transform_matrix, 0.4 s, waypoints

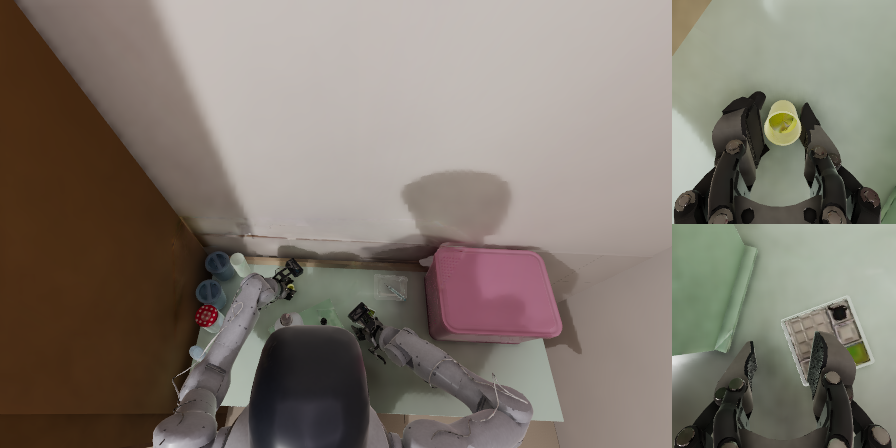R 376 -132 40, 44 54 -72, 72 -69 -7, 48. L 504 134 20, 33 -33 -88, -71 -70 0, 27. Camera 79 -36 1306, 49 0 -87, 3 -100 2
right matrix: 0.534 0.720 0.443 0.376 0.486 -0.690 0.536 -0.132 0.692 -0.071 -0.718 0.040; gripper: 0.048
left matrix: 0.617 -0.715 0.330 0.504 -0.632 -0.700 -0.334 0.134 0.470 -0.003 -0.883 0.020; gripper: 0.027

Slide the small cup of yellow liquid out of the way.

right matrix: 0.589 0.659 0.468 0.333 0.375 -0.736 0.564 -0.142 0.716 -0.157 -0.681 0.049
left matrix: 0.669 -0.654 0.353 0.498 -0.578 -0.756 -0.306 0.163 0.467 0.001 -0.884 0.020; gripper: 0.025
